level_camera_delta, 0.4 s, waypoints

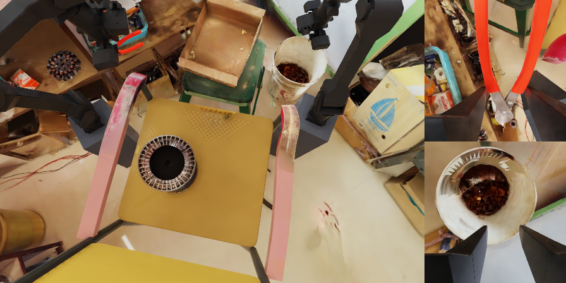R 396 859 660, 1 99 12, -14 -12 98, 32. L -274 625 444, 15 97 18, 16 15 -98, 35. Camera 903, 0 97 25, 100 0 0

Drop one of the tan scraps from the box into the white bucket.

R393413507480447492499 L500500500500500500465
